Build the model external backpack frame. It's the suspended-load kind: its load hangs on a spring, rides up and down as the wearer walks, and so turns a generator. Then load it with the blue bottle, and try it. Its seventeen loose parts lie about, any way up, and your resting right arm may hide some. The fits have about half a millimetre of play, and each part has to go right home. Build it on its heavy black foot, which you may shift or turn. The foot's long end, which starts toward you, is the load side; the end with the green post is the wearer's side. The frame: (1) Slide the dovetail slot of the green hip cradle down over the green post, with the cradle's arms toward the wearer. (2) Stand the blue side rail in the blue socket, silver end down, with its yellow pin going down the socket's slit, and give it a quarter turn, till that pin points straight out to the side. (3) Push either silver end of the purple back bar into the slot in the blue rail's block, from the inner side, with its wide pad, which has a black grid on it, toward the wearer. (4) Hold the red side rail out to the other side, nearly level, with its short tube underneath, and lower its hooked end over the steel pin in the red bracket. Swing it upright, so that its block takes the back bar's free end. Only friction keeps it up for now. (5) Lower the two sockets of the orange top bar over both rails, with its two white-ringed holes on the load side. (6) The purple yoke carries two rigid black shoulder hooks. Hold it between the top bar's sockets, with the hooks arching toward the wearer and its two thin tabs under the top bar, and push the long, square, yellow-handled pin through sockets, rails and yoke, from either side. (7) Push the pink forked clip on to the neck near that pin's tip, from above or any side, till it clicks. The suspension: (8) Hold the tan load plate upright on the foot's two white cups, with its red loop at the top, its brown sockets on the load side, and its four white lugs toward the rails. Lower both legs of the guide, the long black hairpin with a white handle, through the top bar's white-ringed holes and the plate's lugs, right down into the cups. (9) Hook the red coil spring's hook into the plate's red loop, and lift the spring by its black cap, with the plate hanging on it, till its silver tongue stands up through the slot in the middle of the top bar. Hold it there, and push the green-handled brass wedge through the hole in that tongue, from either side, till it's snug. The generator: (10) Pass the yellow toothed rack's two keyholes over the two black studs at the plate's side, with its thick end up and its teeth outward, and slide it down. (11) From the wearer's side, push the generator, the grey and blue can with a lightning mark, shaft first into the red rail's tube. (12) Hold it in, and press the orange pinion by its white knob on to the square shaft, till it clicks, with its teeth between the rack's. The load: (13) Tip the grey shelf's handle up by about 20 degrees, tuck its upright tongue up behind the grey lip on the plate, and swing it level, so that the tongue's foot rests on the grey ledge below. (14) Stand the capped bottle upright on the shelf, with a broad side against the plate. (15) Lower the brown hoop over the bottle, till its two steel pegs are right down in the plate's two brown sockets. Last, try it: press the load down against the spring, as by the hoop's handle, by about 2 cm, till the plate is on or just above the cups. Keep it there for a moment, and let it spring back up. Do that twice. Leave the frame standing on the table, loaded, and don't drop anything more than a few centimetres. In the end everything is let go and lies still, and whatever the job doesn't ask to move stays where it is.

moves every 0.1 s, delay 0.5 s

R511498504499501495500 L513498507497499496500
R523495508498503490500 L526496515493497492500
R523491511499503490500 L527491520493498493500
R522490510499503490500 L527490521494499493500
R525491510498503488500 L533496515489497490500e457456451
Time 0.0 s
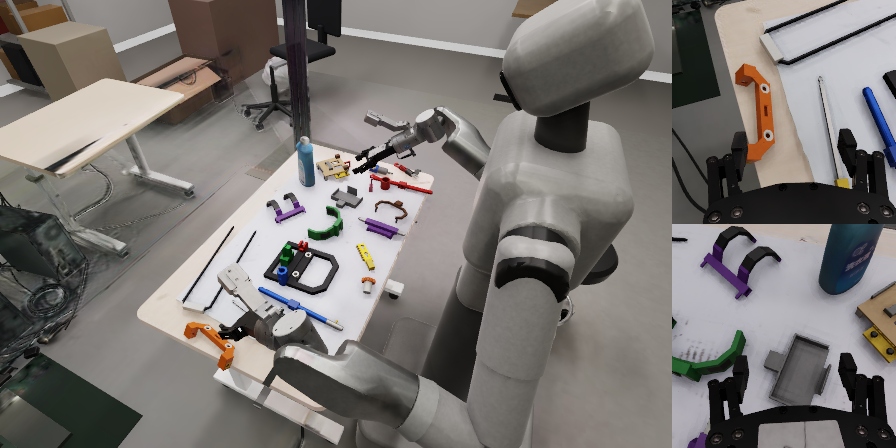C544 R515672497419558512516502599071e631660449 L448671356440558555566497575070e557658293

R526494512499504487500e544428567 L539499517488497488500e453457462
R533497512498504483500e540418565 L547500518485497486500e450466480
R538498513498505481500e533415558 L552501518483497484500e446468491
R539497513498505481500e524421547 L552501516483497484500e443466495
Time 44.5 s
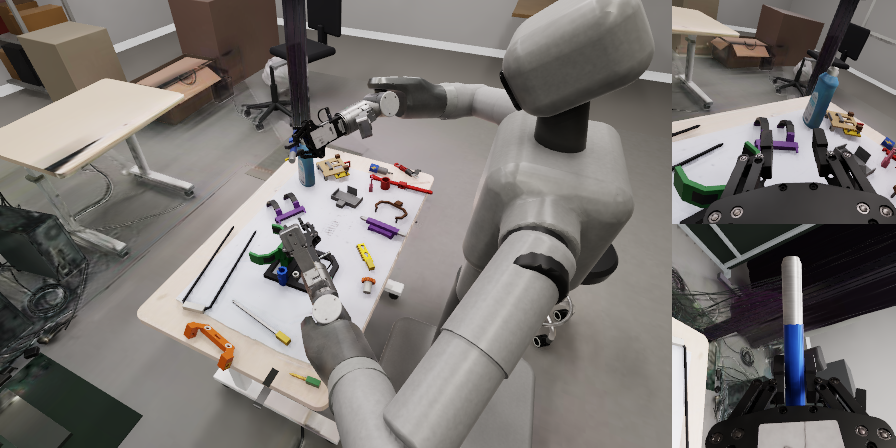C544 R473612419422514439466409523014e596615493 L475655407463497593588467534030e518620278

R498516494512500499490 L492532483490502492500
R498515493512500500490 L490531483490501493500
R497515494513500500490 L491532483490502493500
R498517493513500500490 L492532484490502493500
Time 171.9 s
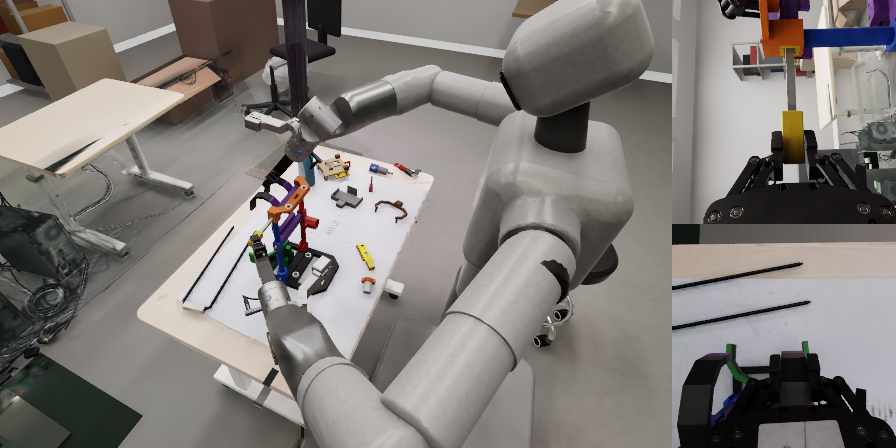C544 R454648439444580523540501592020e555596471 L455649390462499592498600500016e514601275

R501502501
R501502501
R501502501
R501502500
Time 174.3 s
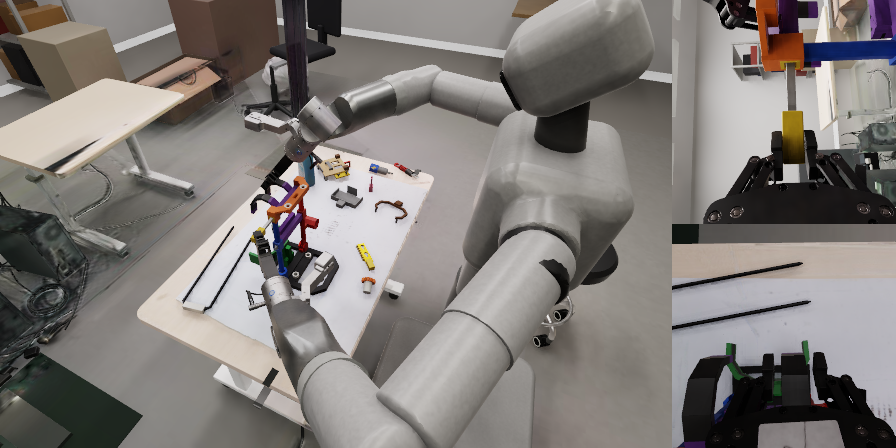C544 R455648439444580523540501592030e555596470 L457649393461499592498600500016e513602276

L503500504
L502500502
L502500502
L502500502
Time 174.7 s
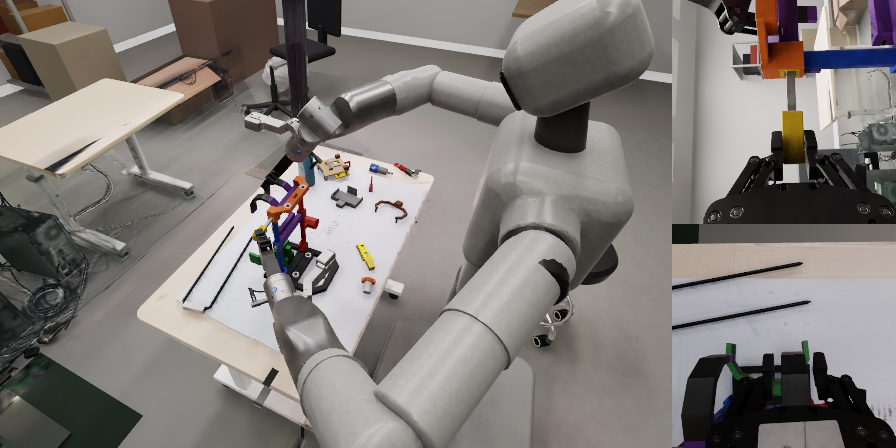C544 R455648439444580523540501592030e555596470 L457649395461499592498600500016e512602277

L501500501
hold
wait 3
L503500505
L504500508
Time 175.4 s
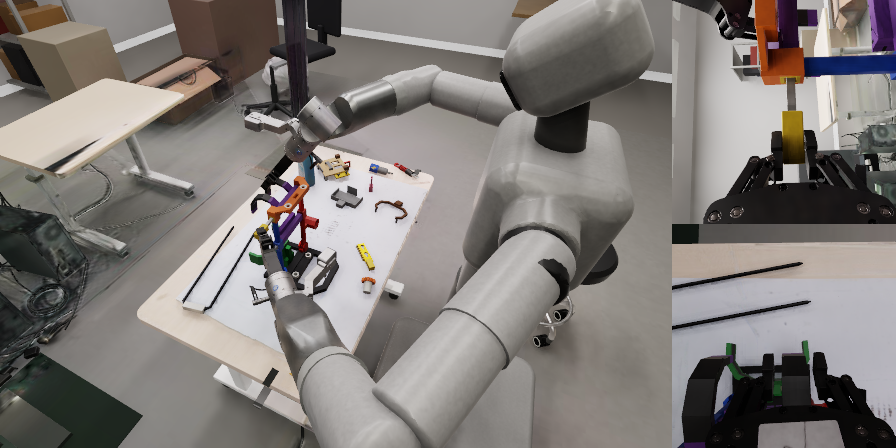C544 R455648439444580523540501592030e555596470 L458649396461499592498600500016e512602277

L505500510
L504500509
L503500506
L503500505
L503500506
L503500506
L503500506
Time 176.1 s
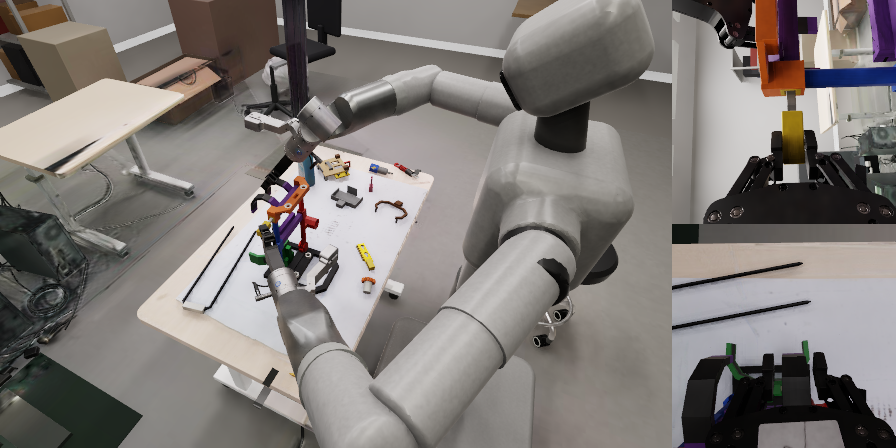C544 R455648439444580523540501592030e555596470 L459649399462499592498600500016e511603279

L503500506
L503500504
L502500502
L502500501
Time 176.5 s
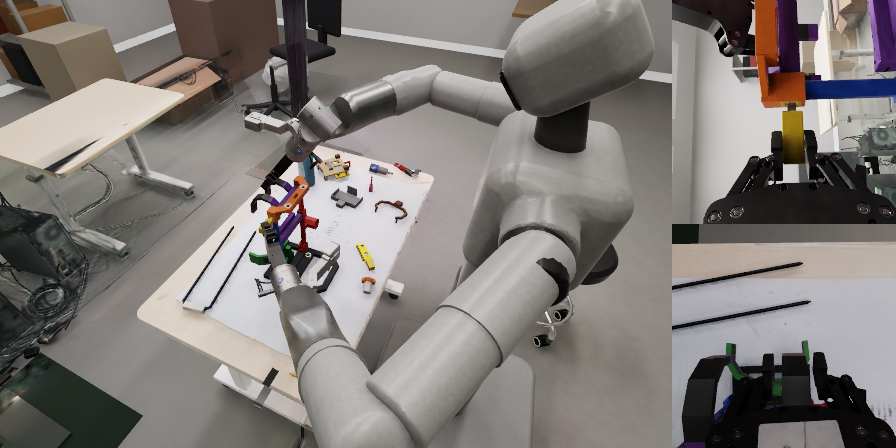C544 R455648439444580523540501592030e555596470 L460649401462499592498600500016e510603280

hold
hold
hold
hold
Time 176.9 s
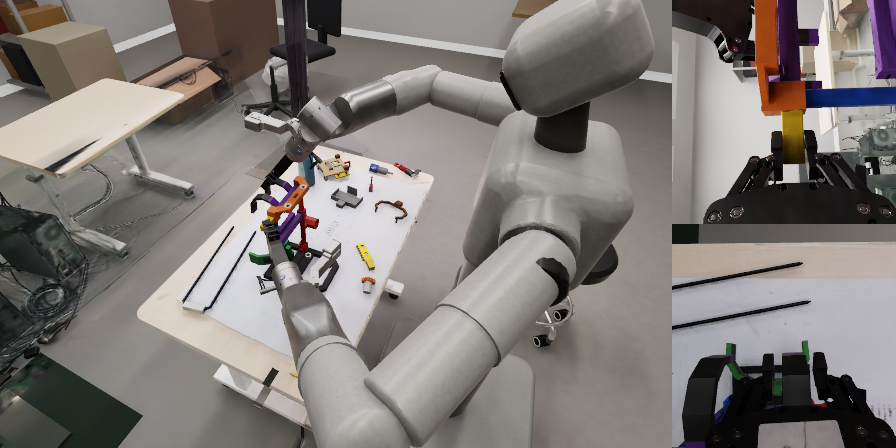C544 R455648439444580523540501592030e555596470 L460649402461499592498600500016e509603280

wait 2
L501500501500500500514
L501500501500500500512
L499500500500500500509
L497501498
L496501497
L496501497
L496501497
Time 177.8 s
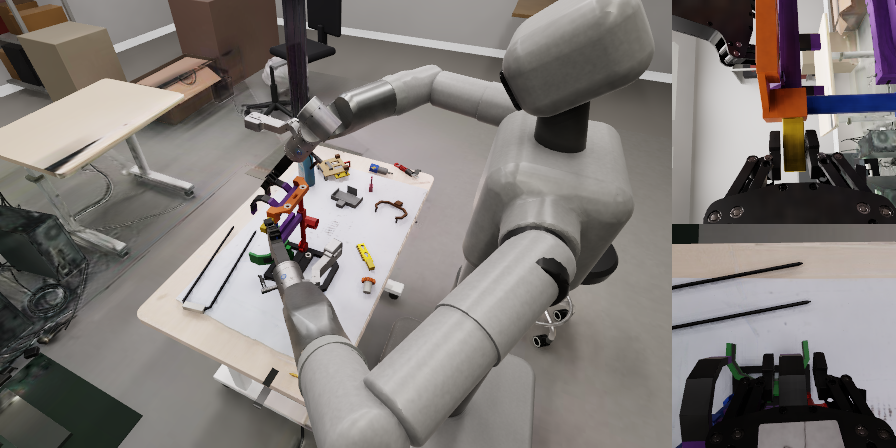C544 R455648439444580523540501592030e555596470 L461649403462499593498600500022e509603281

L495501497
L495501497
L495501497
L496502497
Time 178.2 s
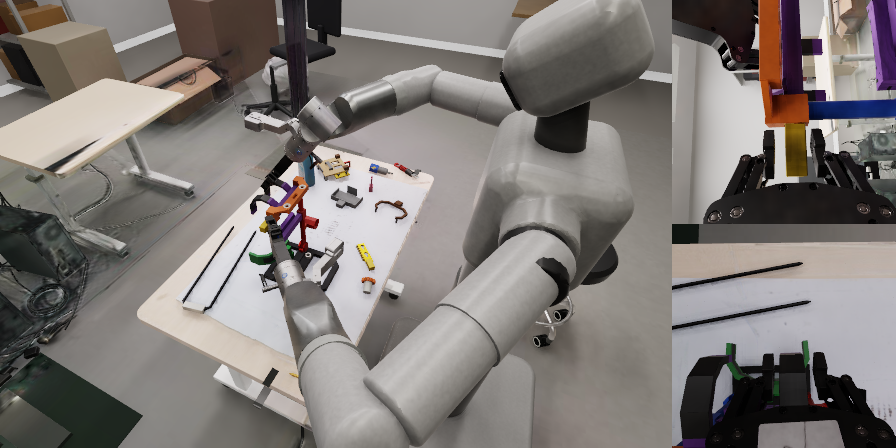C544 R455648439444580523540501592030e555596470 L462648403463499593499600501027e509603281

L496502497
L497501498
L497501498
L497501498
L497501498
L497501498
L498501498
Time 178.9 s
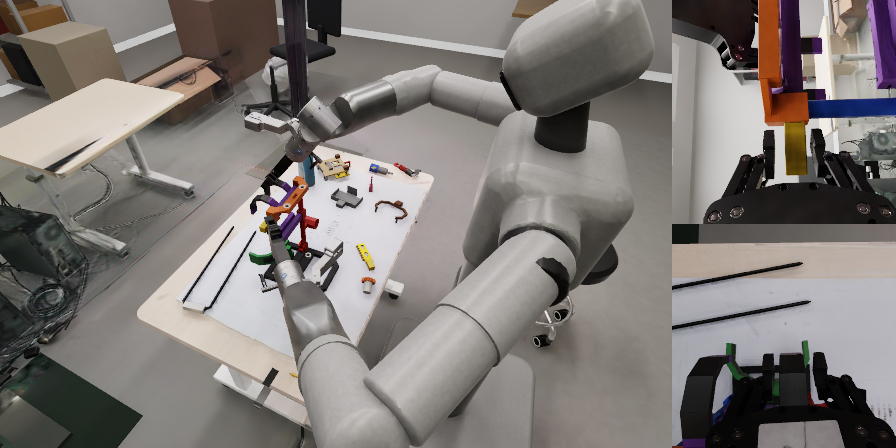C544 R455648439444580523540501592030e555596471 L462648403462499593498600501027e509603281

L498501498
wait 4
R508489497 L504500489
R516477494 L508500478
R521473500495499504500 L511501473
R525477508489499507500 L511501474
R528488520486500508500 L507500485
R527495523485500508500 L503500495
R527502527486501508505 L502500501
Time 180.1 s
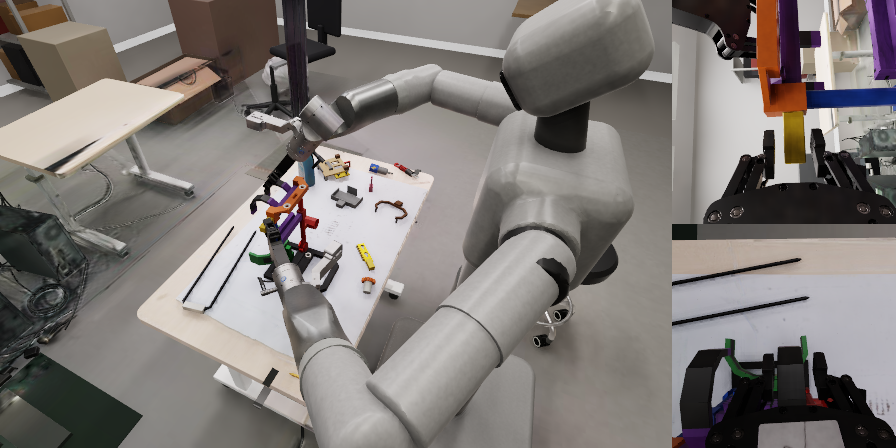C544 R457646438445580524540500592030e557596472 L462649400462499592498600500027e511603279

R527503527487502509505 L502500501
R520504520491502506500e540519516 L502500501
R520506520493503506500e539520511 L502500501
R523508519492503508500 L502500501
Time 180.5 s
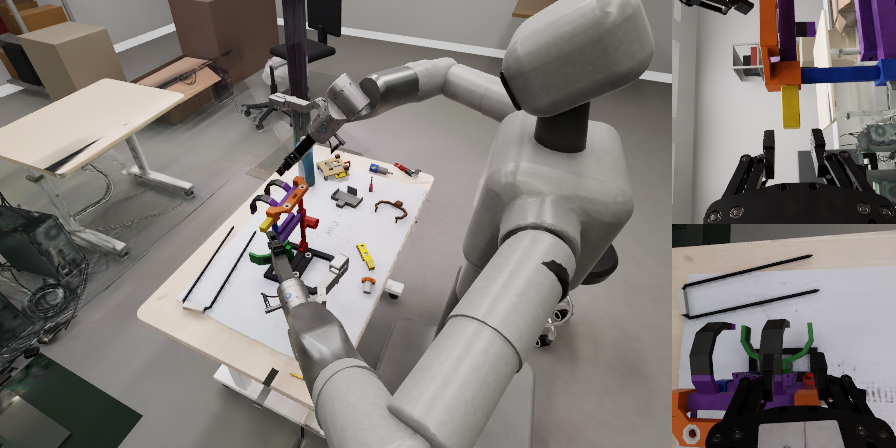C544 R467638442437577510537519591030e570596484 L464649392461499592498600500027e516601273

R526511524492504507500 L502500501
R525512524494504506506
R525514525496505506506
R527515525497505506500e545504500
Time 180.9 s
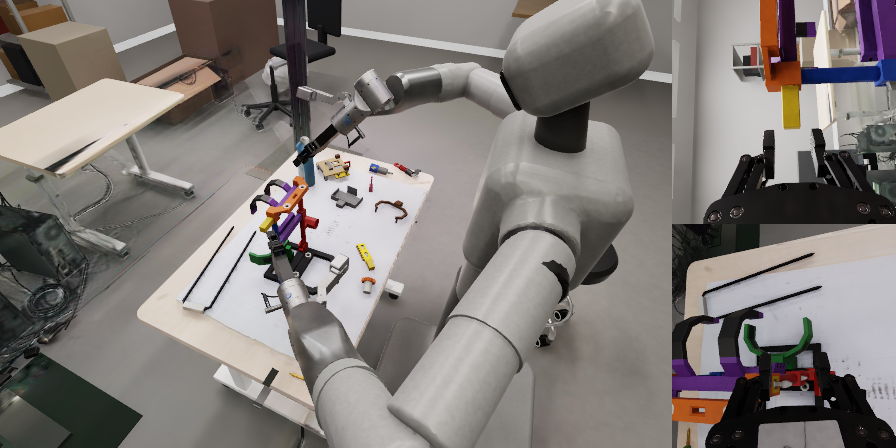C544 R476639451429570499536538585035e590602494 L464649392461499592498600500027e516601273

R518511515499503503500e528505499
R517512515500503502500
R520513518501503504500
R526519525501504503500
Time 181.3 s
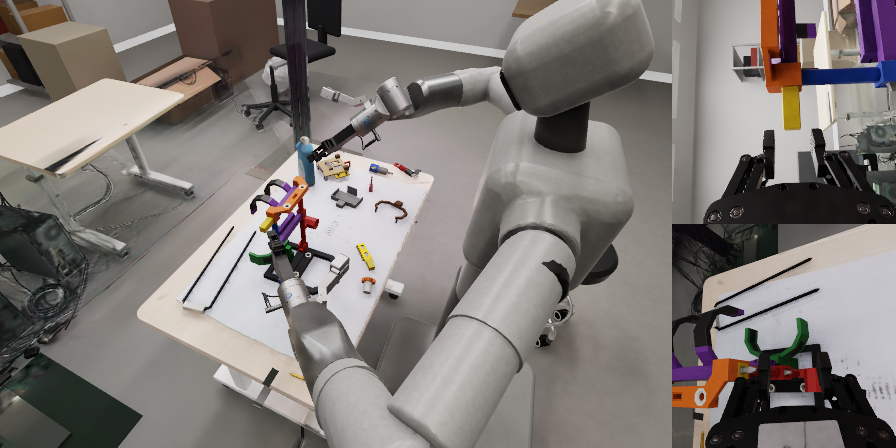C544 R485642460421561496535550579038e607606497 L465649392462499592498600500027e516601273

R517514514
R516514515502502501500
R519514518504502502500
R525521523505503501500
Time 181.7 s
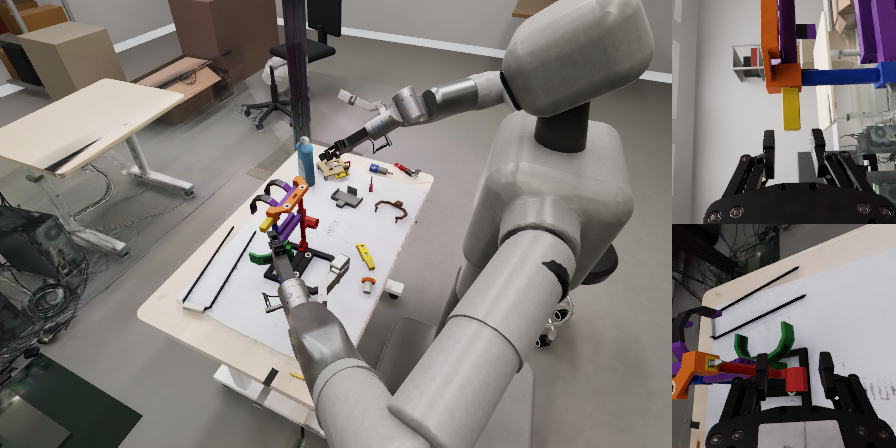C544 R492646467417555499535554577040e620606497 L465649392462499592498600500027e516601273

R515513513503502500500
R516516513504501499500
R519517517506499500500
R525524522506500498500
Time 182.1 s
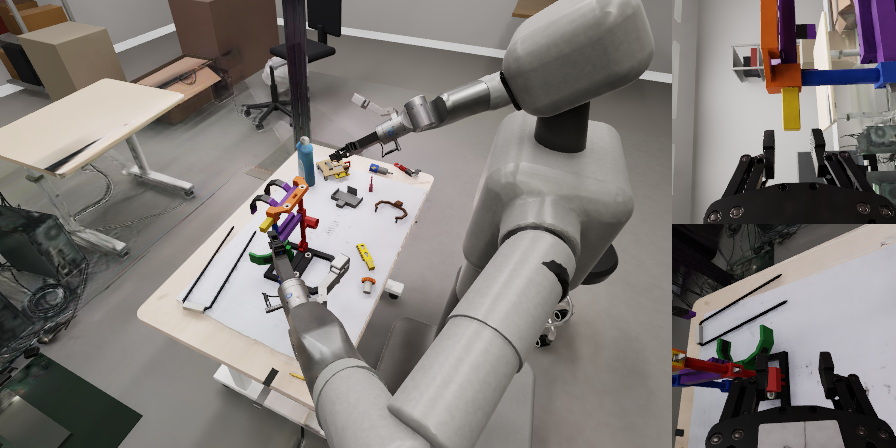C544 R499651475415552504536553577040e630603496 L465649392462499592498600500027e516601273

R515515516504501499500
R514515514505500498500
R518519517507498497500
R523525523508498496500
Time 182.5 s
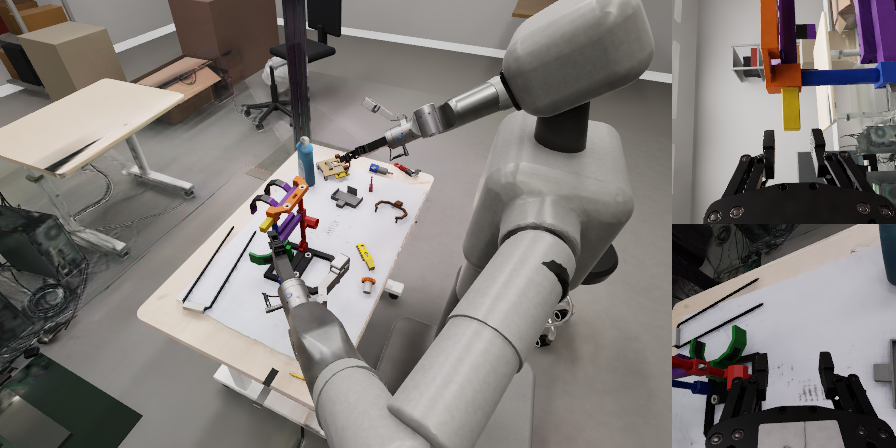C544 R506657481414550508536548580040e636600494 L465649392462499592498600500027e516601273

R514516515505499498500
R514516515505498497500
R517520517507496496500
R523526523508497494500
